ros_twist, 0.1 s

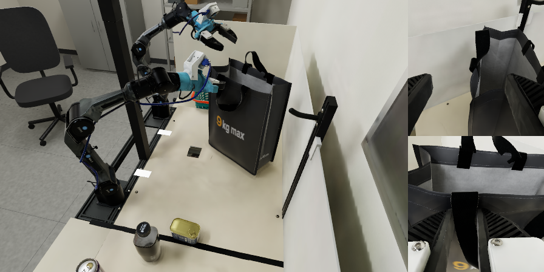R 346 27 384, 61 71 -35, 78 -61 11, 24. L 346 201 463, 83 -45 -32, -48 -88 0, 77. Camera 464 -750 825, -16 73 -67, 98 22 0

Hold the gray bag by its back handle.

right_twist: {linear: {x: 0.003, y: 0.017, z: -0.013}, angular: {x: -0.01, y: -0.01, z: 0.09}}
right_gripper: {position: 0.000}
left_twist: {linear: {x: 0.026, y: -0.013, z: 0.019}, angular: {x: -0.04, y: -0.05, z: -0.10}}
left_gripper: {position: 0.076}
